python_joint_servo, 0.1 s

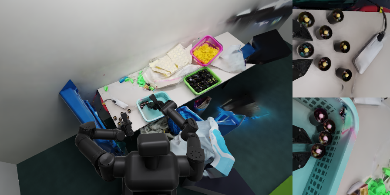R joints -54 -15 62 -56 -39 36 15, 630 3 28, 45 49 -74, 74 -67 0, 16. L joints 110 131 60 -115 110 -28 69, 438 223 38, 58 22 -79, 35 -94 0, 37. Camera -103 25 1388, 51 0 -86, 1 -100 0
right.servo_j([-0.936, -0.262, 1.086, -0.982, -0.681, 0.628, 0.256])
right.gripper.move(0.016)
left.servo_j([1.916, 2.280, 1.055, -2.014, 1.921, -0.485, 1.212])
left.gripper.move(0.037)

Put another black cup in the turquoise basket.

right.servo_j([-0.939, -0.252, 1.086, -0.970, -0.679, 0.625, 0.253])
left.servo_j([1.932, 2.293, 1.052, -1.990, 1.918, -0.493, 1.200])
left.gripper.move(0.036)
